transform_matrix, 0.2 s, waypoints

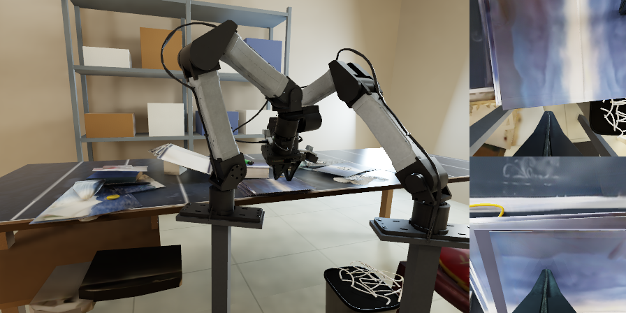R 323 61 32, -4 -2 -100, -87 -48 5, 0. L 176 105 74, 35 15 -93, 40 -92 0, 0. Camera -602 85 275, 97 18 -19, 19 -98 1
right matrix: 0.485 -0.874 -0.041 0.323 -0.875 -0.484 -0.018 0.061 -0.004 0.045 -0.999 0.032; gripper: 0.000
left matrix: 0.847 0.403 0.346 0.176 0.375 -0.915 0.149 0.105 0.377 0.003 -0.926 0.074; gripper: 0.000

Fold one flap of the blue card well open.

right matrix: 0.485 -0.868 -0.108 0.309 -0.874 -0.480 -0.074 0.050 0.013 0.130 -0.991 0.007; gripper: 0.001
left matrix: 0.847 0.410 0.338 0.177 0.380 -0.912 0.155 0.106 0.371 -0.003 -0.928 0.072
